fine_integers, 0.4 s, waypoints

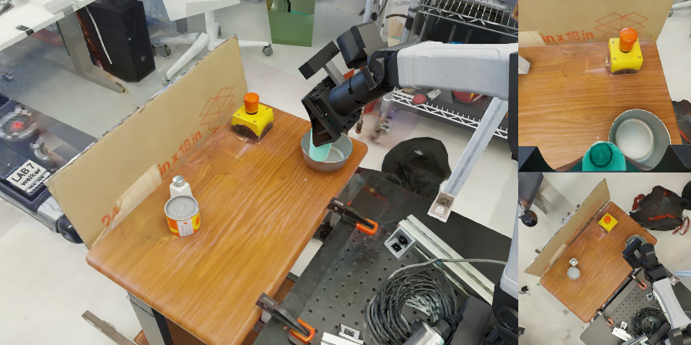R 434 -176 132, 63 2 -78, 1 -100 -1, 45. Camera 166 420 706, 40 -55 -73, -81 -59 1
43406,-17636,13175,-29508,-147,-10376,4536

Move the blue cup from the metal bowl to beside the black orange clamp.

41045,-9278,9986,-29876,1742,-10557,3441
